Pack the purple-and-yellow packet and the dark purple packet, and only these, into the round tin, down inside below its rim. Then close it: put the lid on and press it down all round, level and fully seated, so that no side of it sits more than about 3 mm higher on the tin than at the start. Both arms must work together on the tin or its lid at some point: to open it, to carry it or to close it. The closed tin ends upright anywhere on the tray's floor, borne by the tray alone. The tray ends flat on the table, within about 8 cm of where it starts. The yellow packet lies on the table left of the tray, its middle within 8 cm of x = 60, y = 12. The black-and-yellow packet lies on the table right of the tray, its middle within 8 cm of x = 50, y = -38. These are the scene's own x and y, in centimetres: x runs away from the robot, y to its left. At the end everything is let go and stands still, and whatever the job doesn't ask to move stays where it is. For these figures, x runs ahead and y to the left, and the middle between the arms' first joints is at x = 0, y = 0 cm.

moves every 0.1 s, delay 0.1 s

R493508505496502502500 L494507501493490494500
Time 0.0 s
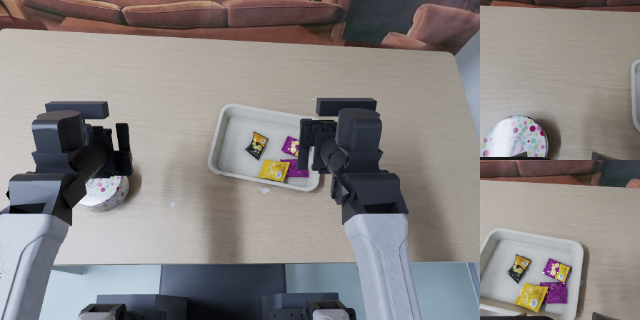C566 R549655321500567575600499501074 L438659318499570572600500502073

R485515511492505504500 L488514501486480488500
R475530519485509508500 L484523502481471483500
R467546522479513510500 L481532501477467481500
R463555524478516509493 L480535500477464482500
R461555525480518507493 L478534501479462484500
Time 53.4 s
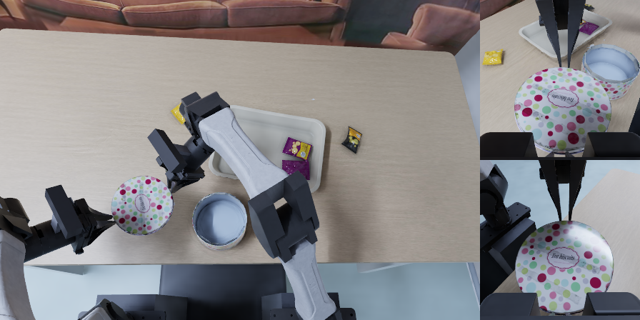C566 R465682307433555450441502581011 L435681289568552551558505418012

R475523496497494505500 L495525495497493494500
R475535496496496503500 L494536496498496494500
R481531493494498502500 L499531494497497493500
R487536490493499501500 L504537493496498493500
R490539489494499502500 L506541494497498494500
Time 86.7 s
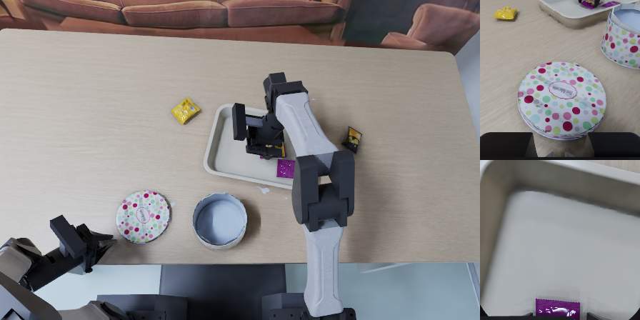C566 R525708347465594497493501600061 L427709284562549561570499429012

R514473503500503499500
R524470503502506499500
R526476501502506499508
R525478502503506499508
R519477503504505499500
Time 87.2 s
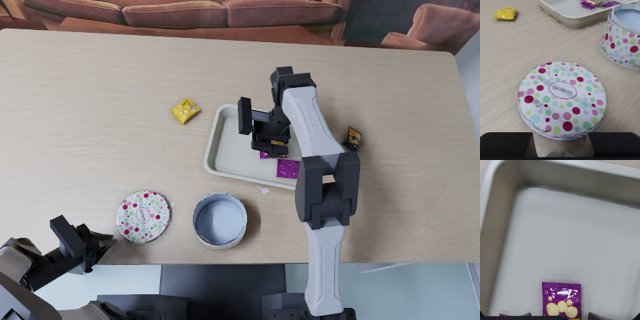C566 R530704347466594494497505600068 L427709284562549561570499429012

R514476501504503499500
R513475500504503499500
R514475501505504499500
R515474501505504499500
R513474500504503499500
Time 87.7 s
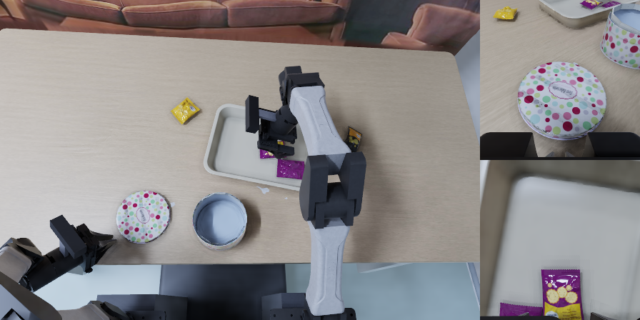C566 R534703347466594495500506600070 L427709284562549561570499429012

R510477499504502499500
R508478500504502499500
R507478500504502499500
R507478500504502499500
R507478501505502499500
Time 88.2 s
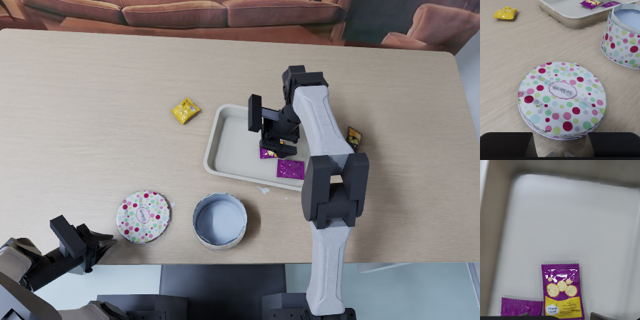C566 R535702347466594495502505600070 L427709284562549561570499429012

R506481501504501499500
R505488499
R503498498
R502503499
R501503499
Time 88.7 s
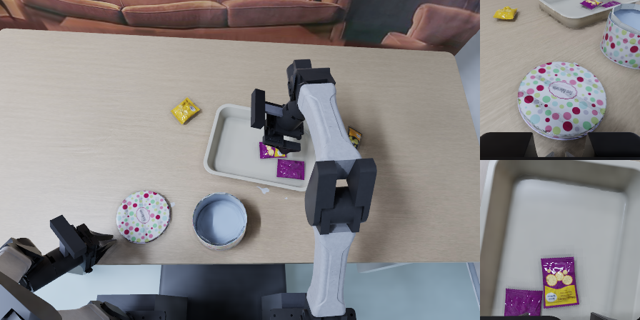C566 R536696347466594500503501600070 L427709284562549561570499429012

R500503499
R500503499
R500503499
R500503499
R500503499
R500503499
R500503499
R500503499
R490514497498497500500
R483522496497494500500
R481524496497493500500
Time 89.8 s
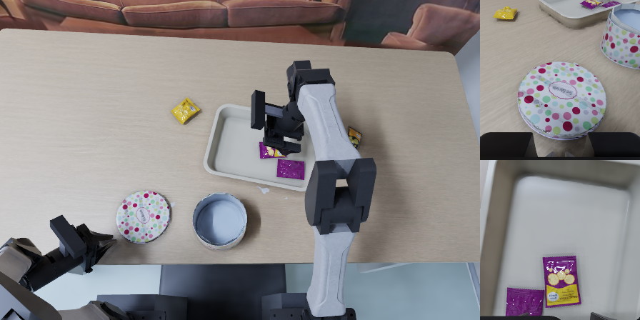C566 R537697346467594498503503600070 L427709284562549561570499429012

R479526500498493500500
R481529500498493500500
R484530499498494500500
R489525499498495500500
R492522500499496500500
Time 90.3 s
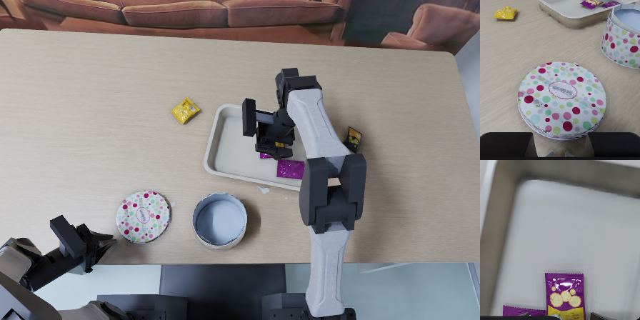C566 R532703345467594496498504600070 L427709284562549561571499429012

R493520502500496500500
R494521501500496500500
R494518501500497500500
R494519500499497500500
R494518500499497500500
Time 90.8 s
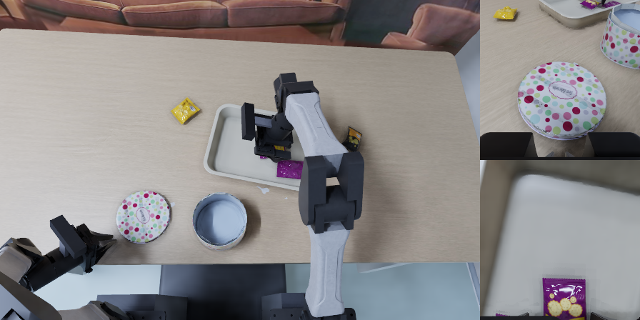C566 R531707346467594497497502600070 L427709284562549561571499429012

R494519500499497500500
R494518499498497500500
R494515499498497500500
R494514500499497500500
R494512500499497500500
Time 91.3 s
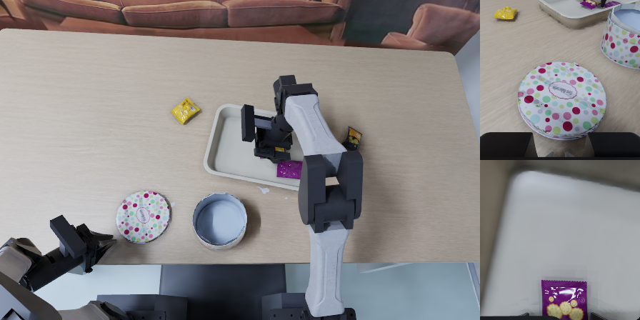C566 R531709346467594497497503600070 L427709284562549561571499429012

R494512500499497500500
R494512500499497500500
R494510500499497500460
R495510500499497500460
R495509496497498501474
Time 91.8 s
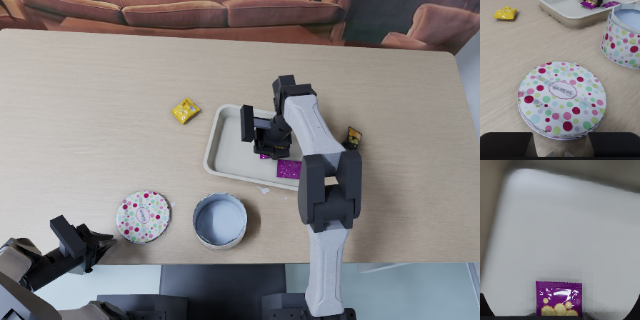C566 R531710347467594498495500600050 L427709284562549561571499429012

R496509495497499501484
R496508496497499501484
R496509495497500501484
R496508496497500501490
R496509494496499501490
R496509494496499501490
R496508496497499501490
R496508496497500501490
R496509496497500501490
R496508496497499501490
R496508495497499501490
R496508495497500501490
R496508495497499501490
R496509494496499501490
R496509495496500501490
R496508496497500501490
R496493500497499501490
R496479503497499501490
R492463503500498501490
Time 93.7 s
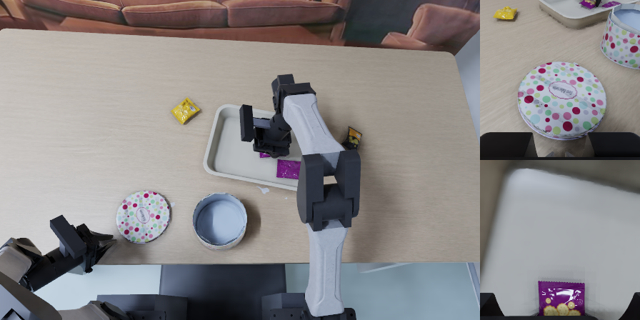C566 R531710347468595495494503600046 L427709284562549561571499429012

R489448505506498502490
R483440490507495502490
R478438471506491501490
R470433456507487500490
R466430450509485500490
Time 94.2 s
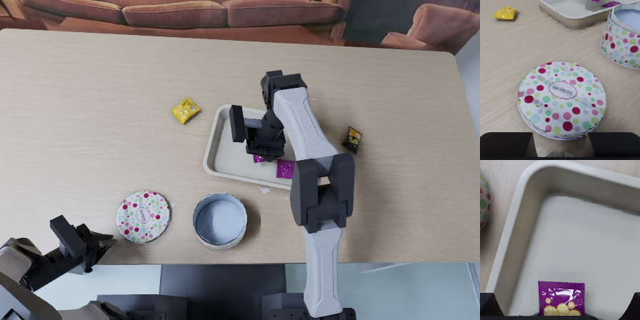C566 R524700338470594485486511598046 L427709284562549561571499429012

R463443446510484500490
R464458442509485500490
R465472438508486499490
R465478439508487499490
R467482441508487499490
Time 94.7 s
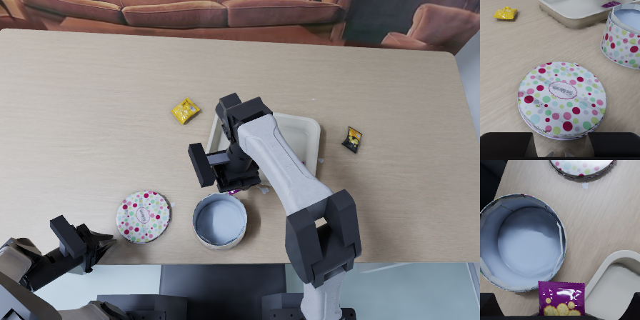C566 R506688312476595481460508591046 L427709284562549561571499429012

R469484444508487500490
R480497463508492501490
R491509480507497502490
R501522494505502501490
R507528500503504499490
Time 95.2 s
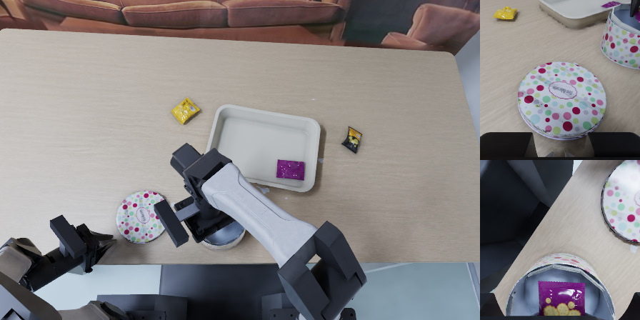C566 R493694292481596480442506581046 L427709284562549561571499429012

R506523503504504500490
R504519504503504501490
R504514504503503501490
R503509504502503501490
R503502504502503501490
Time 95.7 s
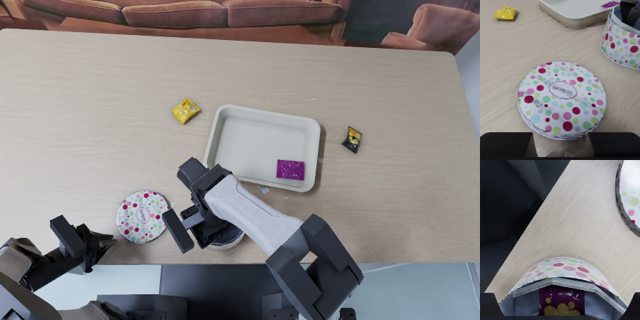C566 R494706292481597481443505582046 L427709284562549561571499429012

R502497505502503501490
R501492506503503501514
R500490508504503502511
R500490508504503502508
R500490508504503502500
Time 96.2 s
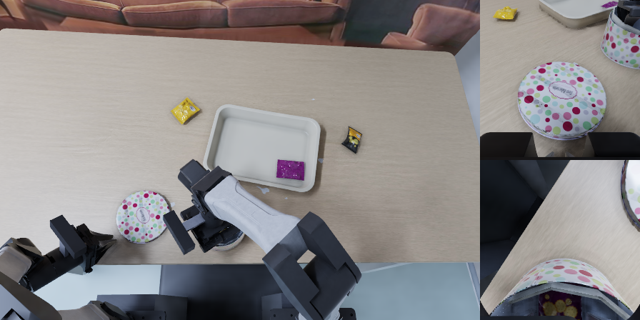C566 R495707292482596481443505582057 L427709284562549561571499429012

R500490508504503502500
R500491508504503502500
R500491507503503502500
R500491505503502502500
R499491504502502502500
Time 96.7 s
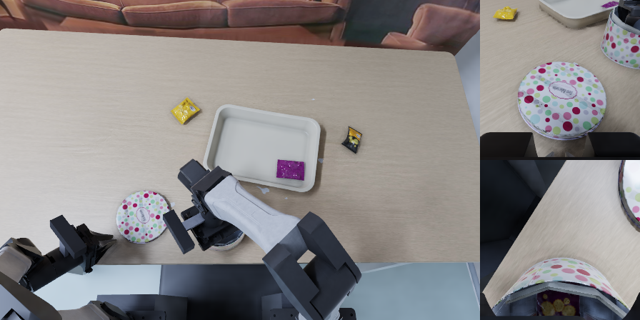C566 R494707292482597482443505582054 L427709284562549561571499429012

R499492503502501502500
R499494503
R500497502
R500498502
hold
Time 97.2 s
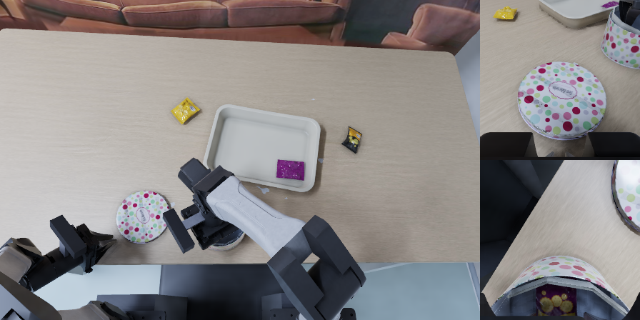C566 R494706293480597484444502583054 L427709284562549561571499429012

hold
hold
hold
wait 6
R499484501501500501500
R498468502
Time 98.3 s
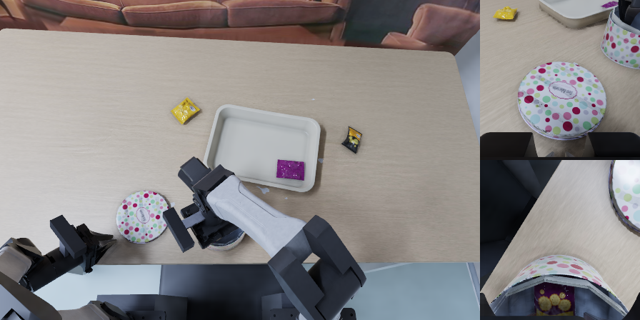C566 R494705293480597484444502583054 L427709284562549561571499429012

R496454503502500502500
R496450504503500503500
R512459513503506500500
R528468523503512496500
R547481536502519492507
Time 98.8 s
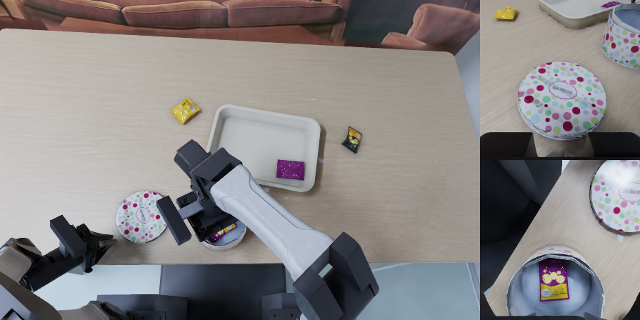C566 R496686295478597487447500585054 L427709284562549561571499429012

R557490542502523490507
R562498546502523489506
R564506545500522488500
R564517545498521488505
R564525544497521488500
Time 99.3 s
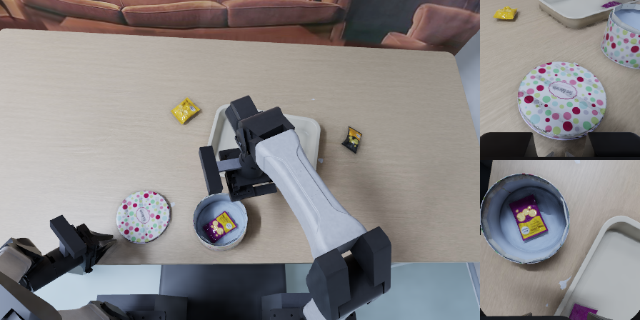C566 R520678314484599499477497597064 L427709284562549561571499429012

R561535541497520488506
R557543536496520488500
R546543529496517490500
R537539522496515491500
R521527511497509494500
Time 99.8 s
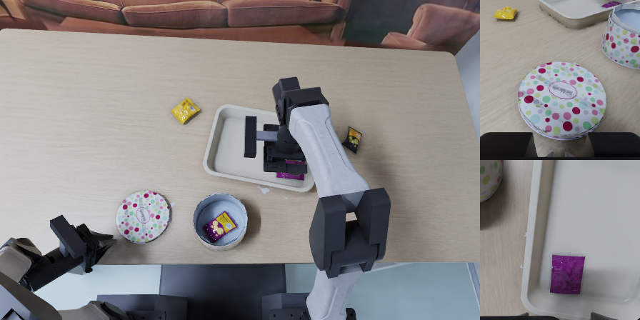C566 R544689329496600500504500600071 L427709284562549561571499429012

R509518505497505496500
R502514501497502498500
R500514501497501499500
R500515500496501499500
R500515500496501499500
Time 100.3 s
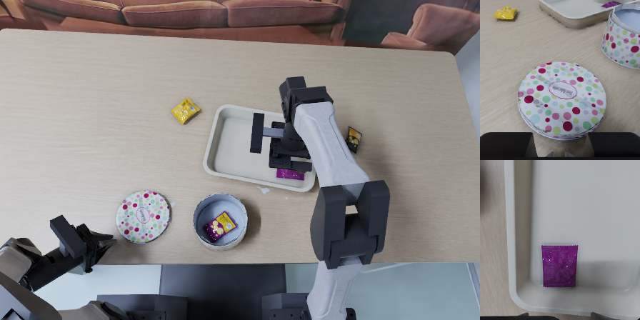C566 R548691331499600501510499600071 L427709284562549561571499429012

R500513500497501499500
R499508500
R499503500
R499502499
R499502499
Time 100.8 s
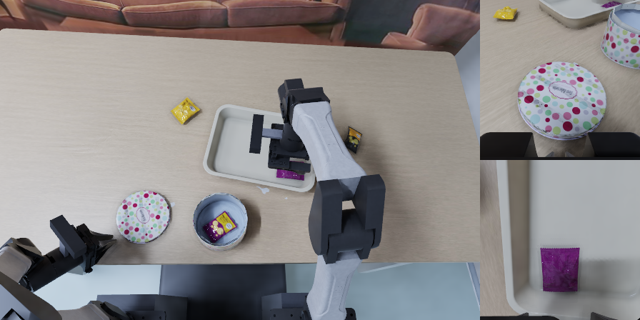C566 R548694332500600498511502599071 L427709284562549561571499429012

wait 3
R493514499498500499500
R487525498
R487528495496500499500
R487528490495499499500
R490524493497499500500
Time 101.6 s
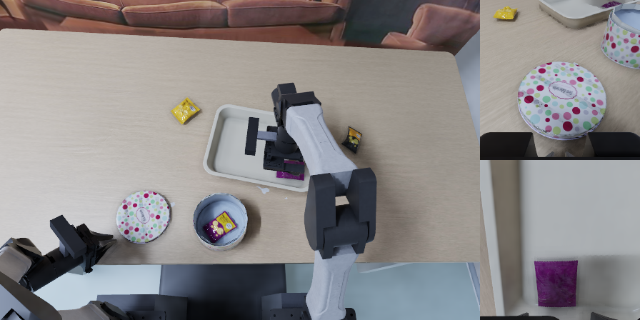C566 R545700333500600498511502599071 L427709284562549561571499429012

R492521494
R494515493497500500500
R495514493
R496513494
R497514495499500500500
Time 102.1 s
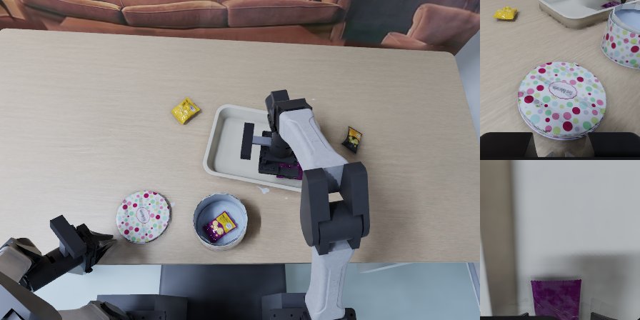C566 R543707333501600498511502599071 L427709284562549561571499429012

R498513494
R498512493
R498512492
R498512493
R498510492497499500500
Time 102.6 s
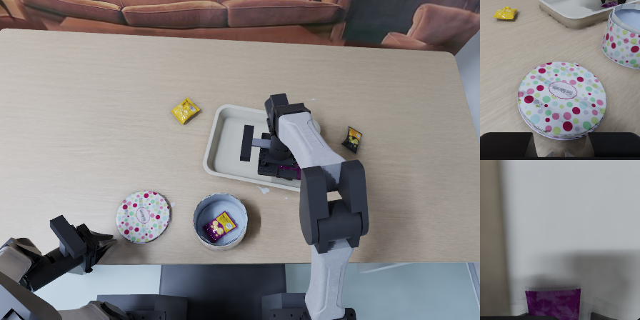C566 R543710334500600499512501599071 L427709284562549561571499429012

R498508492497499500500
R498508492497499500500
R498508492497499500500
R498508492497499500500
R498508492497499500500
R498507493497499501487
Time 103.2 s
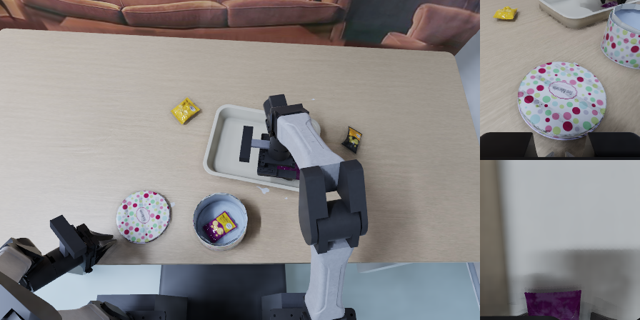C566 R543710334502600500512500599071 L427709284562549561571499429012

R499507492497499501487
R498506493497499501494
R498505492496499502500
R498505491496499502500
R498506491496499502500
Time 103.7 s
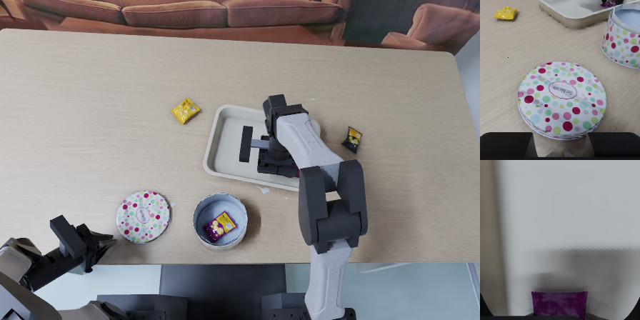C566 R543710334503600501512499599056 L427709284562549561571499429012

R498506491496499502500
R498506491496499502475
R498505491496499502475
R498505493497499502482
R498505493497499502483
R498506493497499502483
R498505493497499502490
R498505493497499502490
R498505493497499502490
R498505493497499502490
R498505493497499502490
R498505493497499502490
R498505493497499502490
R498505493497499502490
R498505493497499502490
R498505493497499502490
R498505493497499502490
R498506493497499502490
R498505493497499502490
R498487499498499502490
R497469505499499502490
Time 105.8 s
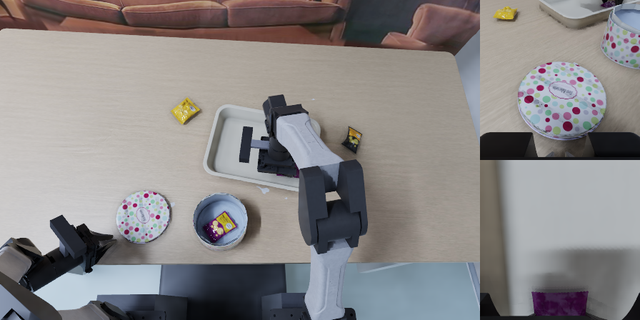C566 R543710333503600500512500599050 L427709284562549561571499429012

R493459506501499503490
R489455511506499504490
R479454492504499505490
R469449476503499505490
R455440468507500507490
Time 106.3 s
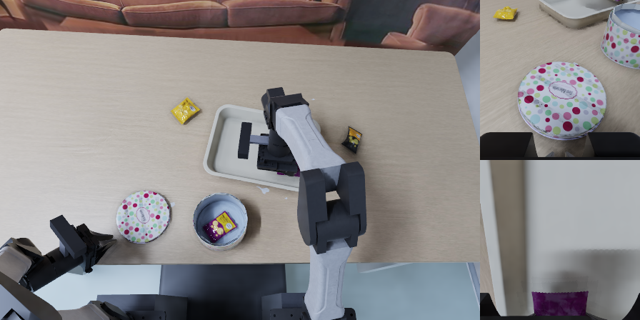C566 R541702330504600493511507599050 L427709284562549561571499429012

R448437463509501509490
R445451454507503510490
R443466450505504510490
R442480445502504510490
R441485444501505510490
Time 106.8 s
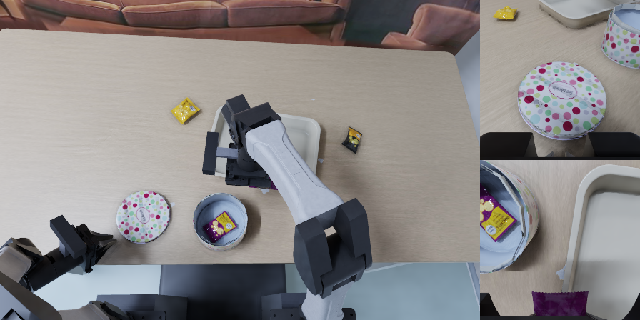C566 R520686314498600499507501600050 L427709284562549561571499429012

R443487446501505511490
R445487448501506512490
R461499461501506511490
R475510473500506509490
R491523483498505505490
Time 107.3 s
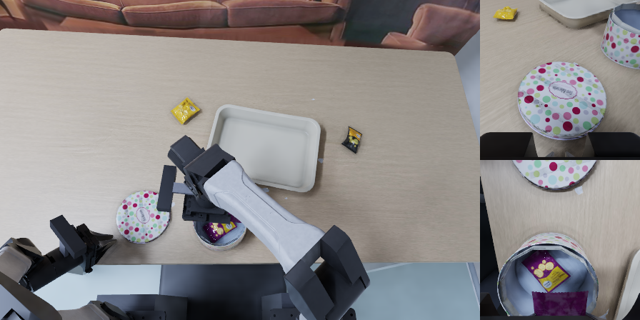C566 R497689296489599500506500600050 L427709284562549561571499429012

R499530490498504502490
R500526494499502502490
R499521496
R499516497
R499512497
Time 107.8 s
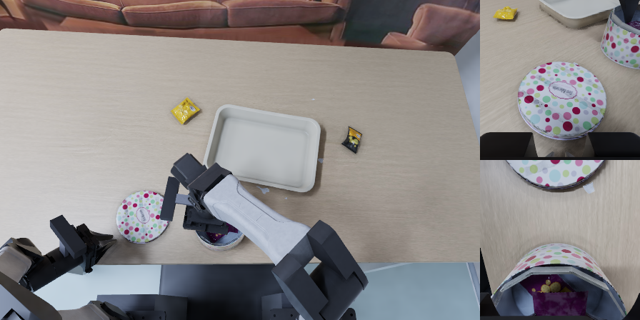C566 R497701294487599501511501599050 L427709284562549561571499429012

R499506497
R498500497
R497496499500501503514
R496494500500501503510
R497494499500500503507
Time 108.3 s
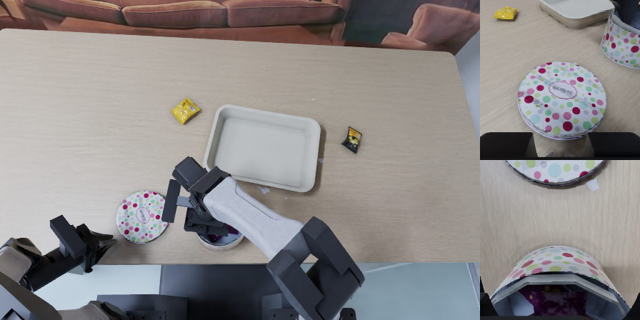C566 R497704294487599501511501599057 L427709284562549561571499429012

R497494499500500503495
R497494499
R497494499
R497494499
R497494499
R498494499
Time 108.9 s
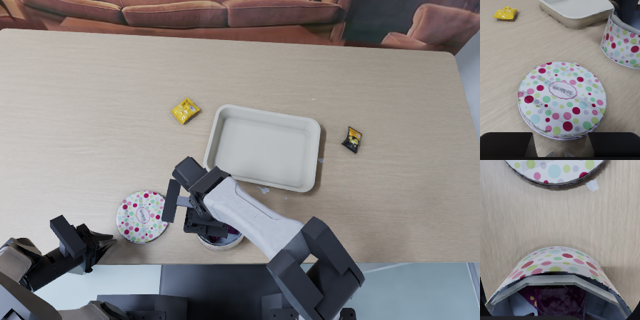C566 R497704293487599500511501599058 L427709284562549561571499429012

R498494500
R499494500
R499494500
R500495501
R500497500
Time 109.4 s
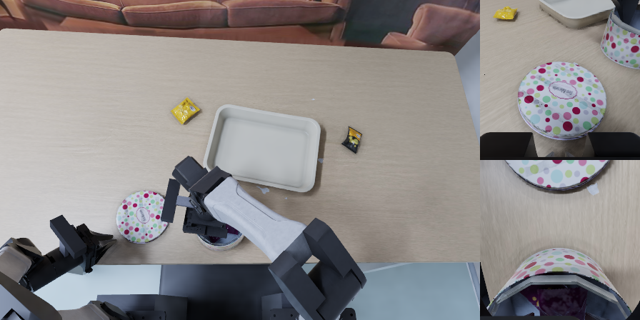C566 R496703293485599500511501599058 L427709284562549561571499429012

hold
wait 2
R500485501
R498469503501500501500
R495454506503500503500
R489445511506500505500
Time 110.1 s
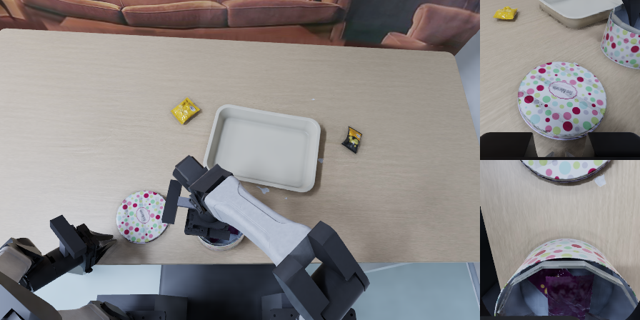C566 R498699291487599497511504599058 L427709284562549561571499429012

R483453513499492510493
R478465516493485514493
R464483523490477523487
R453498529489473529493
R447507528488470532487
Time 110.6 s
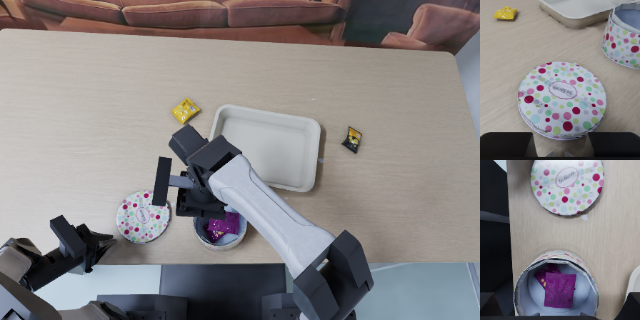C566 R491681297471595492499508600041 L427709284562549561571499429012

R444507526488469534494
R443505525489468536486
R444505526490469538494
R448516525492472538488 L498501500
R452527524495475537500 L496502501
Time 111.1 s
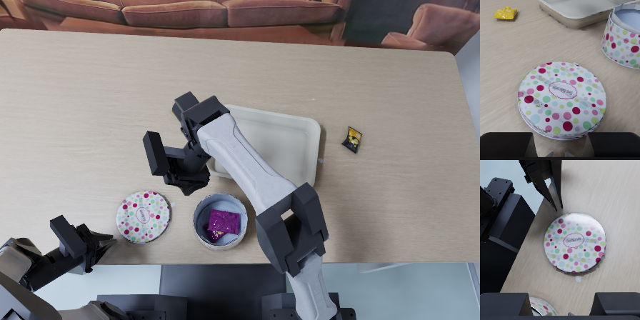C566 R472683307444574461460517590018 L427709284562549561571499429012

R465549516497482530494 L496502501
R476565509499489524500 L496501501
R487561504500494517500 L495500502
R495553499498496510500 L495500502
R498535500498497506500 L495500502
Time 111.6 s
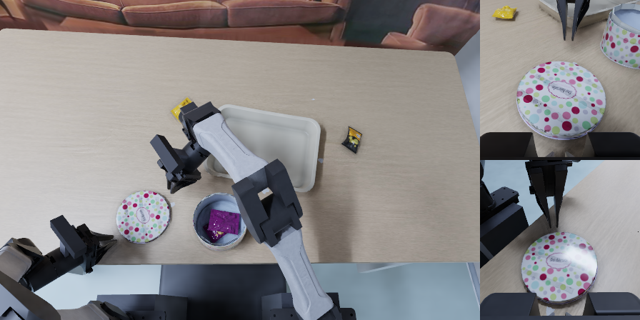C566 R461701312432552448441504581012 L427709284563549561570498429012

R499523501499498504500 L495500501
R501517501 L496500501
R502517501 L498500501
R503516501
R502515502
